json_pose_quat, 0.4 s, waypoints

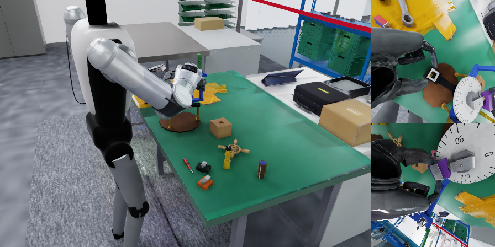R 426 -14 156, 2 3 -100, 78 63 3, 35, tips 72 131 68, 41 139 146, 26 99 68, 2 107 72, -20 113 68. L 379 159 102, 10 -93 -35, -99 -11 0, 30, tips 51 -124 90, 6 -132 147, -8 -97 68, -29 -99 69, -49 -97 67. Camera -161 -1176 768, 38 77 -51, 90 -44 0
{"right": {"position": [0.426, -0.014, 0.156], "rotation": [0.004, 0.432, 0.902, 0.017], "gripper": 0.035, "thumb": [0.072, 0.131, 0.068], "index": [0.041, 0.139, 0.146], "middle": [0.026, 0.099, 0.068], "ring": [0.002, 0.107, 0.072], "little": [-0.020, 0.113, 0.068]}, "left": {"position": [0.379, 0.159, 0.102], "rotation": [0.381, 0.611, -0.547, 0.427], "gripper": 0.030, "thumb": [0.051, -0.124, 0.090], "index": [0.006, -0.132, 0.147], "middle": [-0.008, -0.097, 0.068], "ring": [-0.029, -0.099, 0.069], "little": [-0.049, -0.097, 0.067]}}

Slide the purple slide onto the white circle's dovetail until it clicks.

{"right": {"position": [0.424, -0.008, 0.157], "rotation": [0.004, 0.429, 0.903, 0.021], "gripper": 0.000, "thumb": [0.073, 0.131, 0.068], "index": [0.041, 0.139, 0.145], "ring": [0.002, 0.107, 0.071]}, "left": {"gripper": 0.000, "index": [0.006, -0.131, 0.147]}}
